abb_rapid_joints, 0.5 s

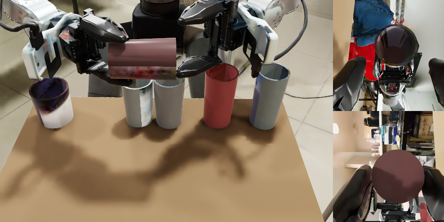R joints -36 -20 -5 56 85 56 31, 397 -86 113, 69 72 -1, -1 -1 -100, 52. L joints -37 -4 43 28 -42 78 -22, 372 4 113, 59 -81 0, 0 1 100, 74. Camera 806 -57 374, -75 5 -66, 8 100 -1
T_ROB_R: MoveAbsJ [-36.0,-20.1,-5.3,56.1,84.8,55.7,31.0], vmax, fine, tool0;
T_ROB_R: g_MoveTo 51.8;
T_ROB_L: MoveAbsJ [-36.5,-4.5,43.0,28.4,-41.7,78.0,-22.3], vmax, fine, tool0;
T_ROB_L: g_MoveTo 73.8;

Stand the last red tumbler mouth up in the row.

T_ROB_R: MoveAbsJ [-35.9,-20.1,-5.5,55.9,85.1,55.7,30.8], vmax, fine, tool0;
T_ROB_R: g_MoveTo 11.2;
T_ROB_L: MoveAbsJ [-39.4,-4.8,41.3,34.1,-40.3,72.9,-23.5], vmax, fine, tool0;
T_ROB_L: g_MoveTo 75.2;
